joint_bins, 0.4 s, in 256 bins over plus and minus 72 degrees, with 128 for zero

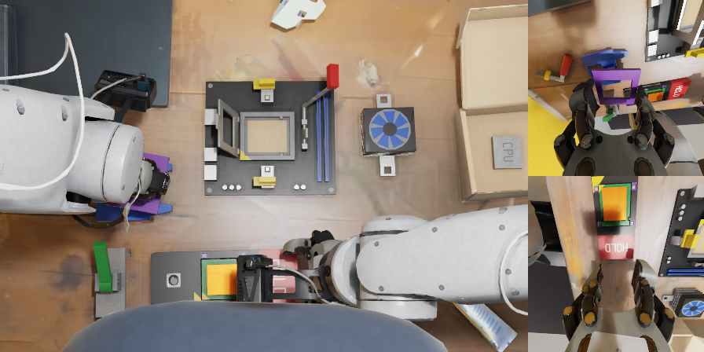R joints 15 -60 -51 -123 -21 5 29, 223 -53 77, -2 37 -93, 100 7 0, 54. L joints -36 -76 68 -113 -77 22 -8, 331 171 111, 7 -2 -100, -12 -99 1, 68. Camera 197 -6 1036, 16 1 -99, 6 -100 0

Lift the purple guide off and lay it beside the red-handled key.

118 103 144 141 142 137 140 113 125 143 153 128 161 108 127 122
